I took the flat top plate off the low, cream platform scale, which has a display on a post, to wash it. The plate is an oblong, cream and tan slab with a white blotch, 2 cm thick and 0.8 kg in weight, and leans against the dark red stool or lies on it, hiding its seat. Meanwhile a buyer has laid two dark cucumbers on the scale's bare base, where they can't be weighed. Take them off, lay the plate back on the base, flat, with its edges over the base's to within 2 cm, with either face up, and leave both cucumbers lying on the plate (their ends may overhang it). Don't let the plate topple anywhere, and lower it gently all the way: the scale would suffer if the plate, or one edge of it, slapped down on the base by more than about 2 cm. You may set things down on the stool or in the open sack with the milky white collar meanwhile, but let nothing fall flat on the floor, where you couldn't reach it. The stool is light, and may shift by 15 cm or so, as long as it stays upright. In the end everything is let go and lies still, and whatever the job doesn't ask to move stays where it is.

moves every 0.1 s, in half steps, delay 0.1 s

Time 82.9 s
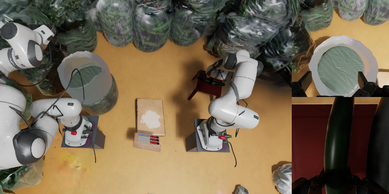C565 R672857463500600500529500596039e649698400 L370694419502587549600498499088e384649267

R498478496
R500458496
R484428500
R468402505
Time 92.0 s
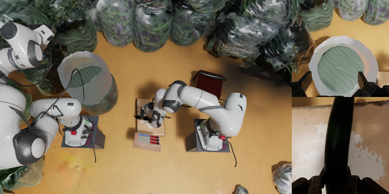C565 R514892374499600500502500600039e548723358 L370694419502587549600498499088e384649267

hold
R504502500
hold
hold
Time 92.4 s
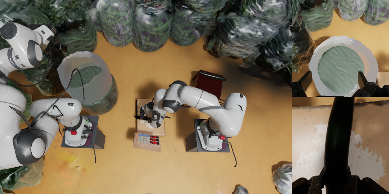C565 R515892374500600500502500600039e548723358 L370694419502587549600498499088e384649267

R502500500500498498527
R502500500500498498527
R502500500500498498527
R502498500502498500521
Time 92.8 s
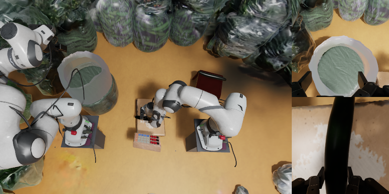C565 R515892373500600500501500600050e548723358 L370694419502587549600498499088e384649267

R502480500502500500512
R502460500
R515424509
R526390515
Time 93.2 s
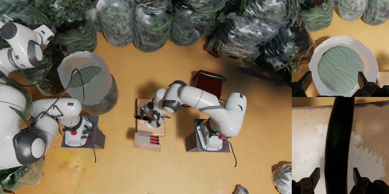C565 R514891374500600499501501600067e548722358 L370694419502587549600498499088e384649267

R556378532
R583376548
R585400543
R574426531
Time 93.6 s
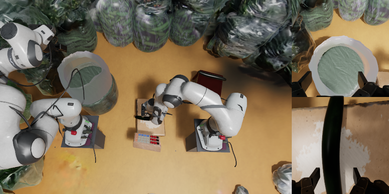C565 R519879378501600500502500600067e548711362 L370694419502587549600498499088e384649267

R552448515
R533462505
R520468502
R517470504502496504500
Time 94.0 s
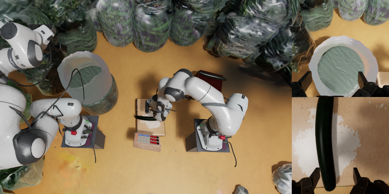C565 R527874382502600499503501600067e551704367 L370694419502587549600498499088e384649267

R517470508502496504500
R515472510
R511474509
R507476507
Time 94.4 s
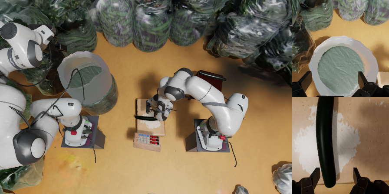C565 R529873382502600499503501600067e551702368 L370694419502587549600498499088e384649267

R505478506
R504478504502496504500
R504480504
R504482504
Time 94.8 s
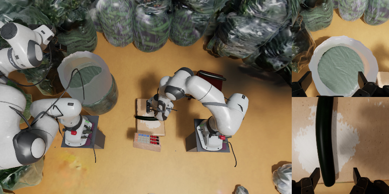C565 R529872383501600499502501600067e552702368 L370694419502587549600498499088e384649267

R504486504
R502492502
hold
hold
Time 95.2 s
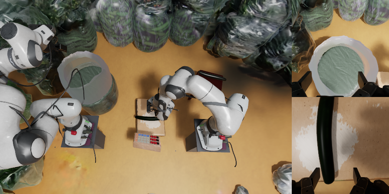C565 R529870383500600500501500600067e552700369 L370694419502587549600498499088e384649267

R498504500
R498504500
R498504500
R498504500
R498504500
R498504500
R498504500
R498504500
R499504508e502504504
R504500534e512502519
R513496571500504500500e528498539
R526490618500506500500e549494565
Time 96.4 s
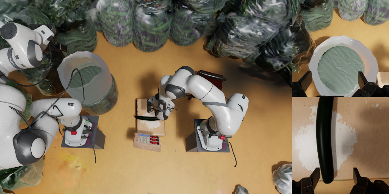C565 R530869385500600501501499600067e553699370 L370694419502587549600498499088e384649267

R549484660498510498500e573490587
R575476695496510498500e595484605
R602466723496512496500e618478612
R633456740494514499500e638474612
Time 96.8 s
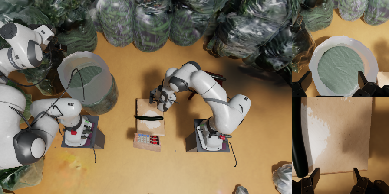C565 R537867408499600503505497600067e562699381 L370694419502587549600498499088e384649267

R670446744494516499500e656472606
R628458668494510499500e616478570
R651454661494510499500e625478561
R681450654494510501500e634480552
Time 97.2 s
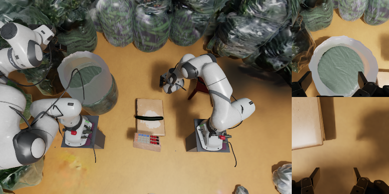C565 R562861444501600503512497599067e584695396 L370694419502587549600498499088e384649267

R732438665492512501500e660478548
R684450622492510501500e626482535
R719442616492512503500e641480526
R737436598494510503500e644480513
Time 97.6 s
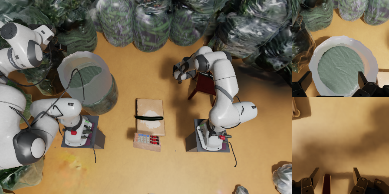C565 R595853468502600503518497598067e605693403 L370694419502587549600498499088e384649267

R768430585494512505500e655480504
R699444556494508505500e616484498
R707442537494510505500e618484490
R699442520495508507500e609484483
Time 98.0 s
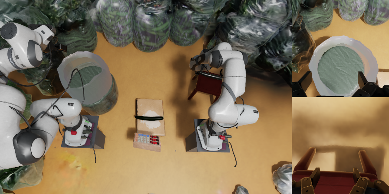C565 R635844480503600502523497597067e626690404 L370694419502587549600498499088e384649267

R702440509495508507500e606486477
R695442500495508507500e602486473
R660450491495508507500e584488475
R600464492495504507500e554492482
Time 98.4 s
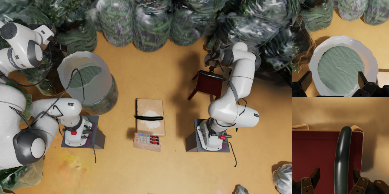C565 R668836482503600502528498596067e641688401 L370694419502587549600498499088e384649267

R534480496497502506500e525494491
R490490501497500506500
R470496503497500506500
R472496501497500506500
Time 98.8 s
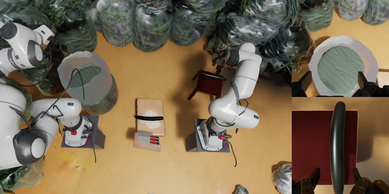C565 R679833481503600502529498596067e647688399 L370694419502587549600498499088e384649267

R480496498497500506500
R483496496494500505500
R488496497
R492494501
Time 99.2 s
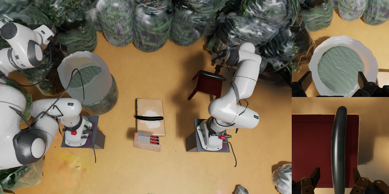C565 R677833481501600500529499596067e647688399 L370694419502587549600498499088e384649267

R496494502
R498496502
hold
hold
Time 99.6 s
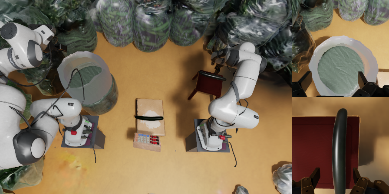C565 R676833481500600499529501596067e647688399 L370694419502587549600498499088e384649267

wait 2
R502526498
R506550497
R506578499502502500500
R508594503
R511598507
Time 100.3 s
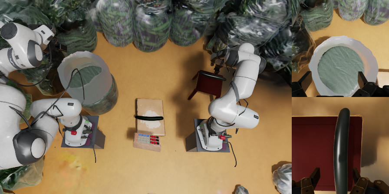C565 R676836480499600498529502596067e647690400 L370694419502587549600498499088e384649267

R513590513
R516568518506502497500
R516556520508500497500
R516548522508500497500
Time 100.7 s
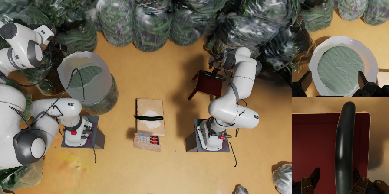C565 R675847478499600497529504596067e647699400 L370694419502587549600498499088e384649267

R516544518508500497500
R516544516506502497500
R513542513506502497500
R513542513506502497500
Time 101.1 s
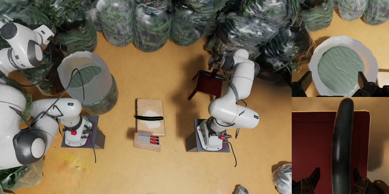C565 R675850479499600497529503596067e647704401 L370694419502587549600498499088e384649267

R513540511506502497500
R513538511506502497500
R513532509
R513526509
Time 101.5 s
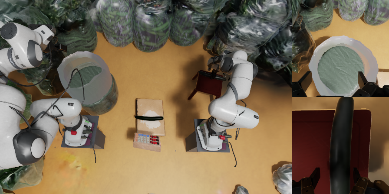C565 R676854480499600498529503596067e647707401 L370694419502587549600498499088e384649267

R513520509
R513518509
R513516509
R511516507
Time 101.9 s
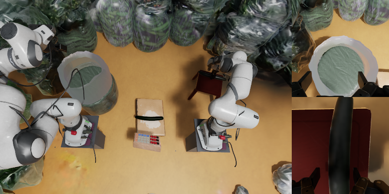C565 R676855480499600498529502596067e648708400 L370694419502587549600498499088e384649267

R509514505
R504508504
R502504502
hold
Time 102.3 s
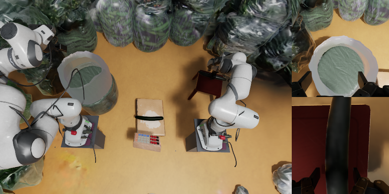C565 R677857481500600500530500595067e648710400 L370694419502587549600498499088e384649267

R500496500
R500496500
R498496498
R498496498
R498496498
R498496498
R498496496
R498496496
R498496498498500500460
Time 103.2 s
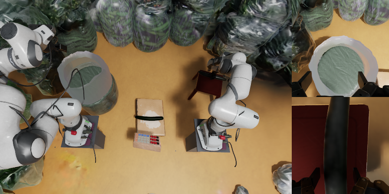C565 R677857481500600500530500595067e648711400 L370694419502587549600498499088e384649267

R496496498498500500460
R496496498498500500460
R496498498498500500460
R498498498498500500460
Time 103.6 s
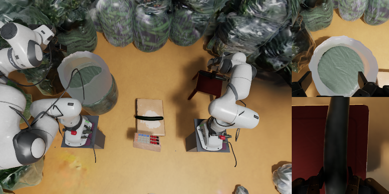C565 R677857481500600500530500595042e648711400 L370694419502587549600498499088e384649267

R498498496498500500462
R500498496498498500462
R500498496498498500462
R502478496
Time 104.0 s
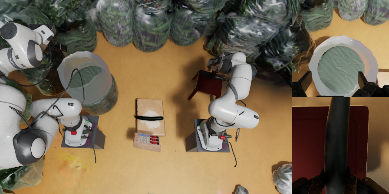C565 R677857481500600500530500595038e648710400 L370694419502587549600498499088e384649267

R502460496
R486430497
R470404499
R448406499
R438420498
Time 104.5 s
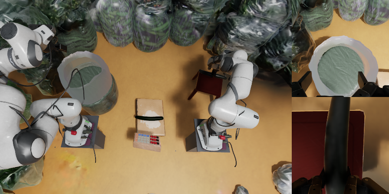C565 R675850483500600501530499596038e647705401 L370694419502587549600498499088e384649267

R437442492
R447460489
R465474488
R475478491
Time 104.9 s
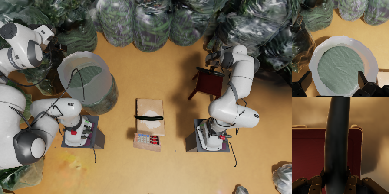C565 R666842484500600500529501596038e643695402 L370694419502587549600498499088e384649267

R483480494
R486480497
R484480502
R482480504
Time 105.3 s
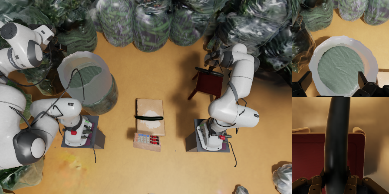C565 R663841483499600499529502596038e641693402 L370694419502587549600498499088e384649267

R482482504
R484482504
R490484503
R496486502
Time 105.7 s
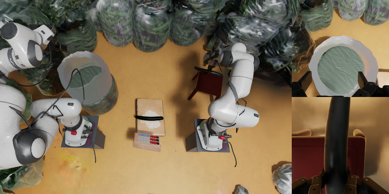C565 R660839483499600498529502596038e640692402 L370694419502587549600498499088e384649267

R500488504
R502490504
R502492504
R502494504
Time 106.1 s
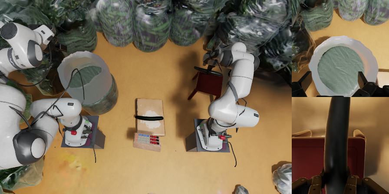C565 R660838483499600498529502596038e640691402 L370694419502587549600498499088e384649267

R502498504
hold
hold
hold
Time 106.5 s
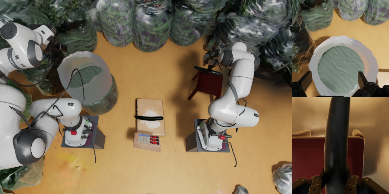C565 R660837483500600499529501596038e639690402 L370694419502587549600498499088e384649267

R486504503e492502503
R450512505e477506506
R394526507500496500490e449512513
R328542506500492500490e415518517
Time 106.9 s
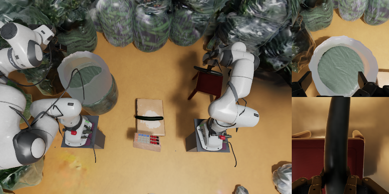C565 R657838483500600499529501596038e637690402 L370694419502587549600498499088e384649267

R262558496500490500490e383528520
R212574478502488500490e357538515
R285562478502492500490e390536509
R270570455502490500490e381540500
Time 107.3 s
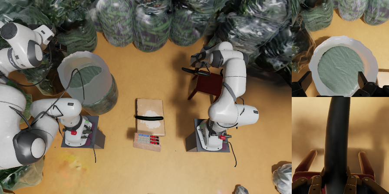C565 R623844482500600499524501597038e622691404 L370694419502587549600498499088e384649267

R257576429500490500490e370544489
R221584392500488500490e347550476
R286570412500490500490e379544478
R272574381502488500490e367546461
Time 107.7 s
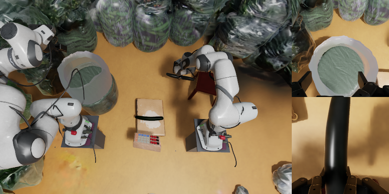C565 R585853470500600499518501598038e602695402 L370694419502587549600498499088e384649267

R276576352502488500490e362548448
R268580315502486500490e352550429
R332564357500490500490e390542443
R340566338500488500490e390544431
